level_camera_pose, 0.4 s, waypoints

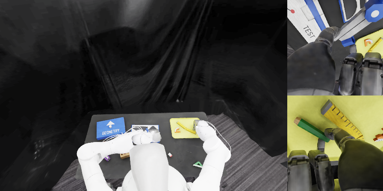R 442 1214 640, -3 100 2, -47 0 -88, 9, tips -40 -88 194, -40 -103 194, -22 -77 99, -3 -78 93, 16 -85 82. L 47 1031 462, -9 90 44, 90 -12 43, 36, tips -51 70 198, -51 116 198, -28 75 100, -8 77 94, 9 86 86. Camera 1231, -2 75 66, 100 3 0
R611804410497600502453500412009t500500500i500500500m500500500r500500500l500500500 L512758366491590544590488543036t500500500i500500500m500500500r500500500l500500500

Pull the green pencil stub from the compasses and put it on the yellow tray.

R610804410497600502453500412019t498504502i499498501 L512758365491590544590488543000
